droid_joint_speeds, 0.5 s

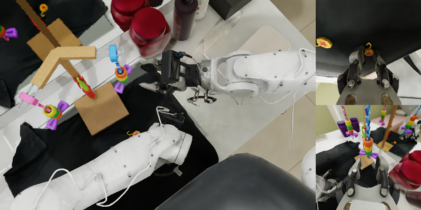R joints -29 -11 11 -125 -22 0 -2, 423 -122 239, 64 74 -22, 76 -65 0, 42. L joints 7 -91 20 -92 2 36 -70, 236 -47 14, -4 7 -100, -85 -52 0, 24. Camera 211 -7 980, 17 -13 -98, -61 -79 0

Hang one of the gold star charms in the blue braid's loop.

[0.00, 0.00, 0.00, 0.00, 0.00, 0.00, 0.00, 0.65, -0.09, 0.03, -0.07, -0.09, -0.04, 0.03, -0.08, 1.00]
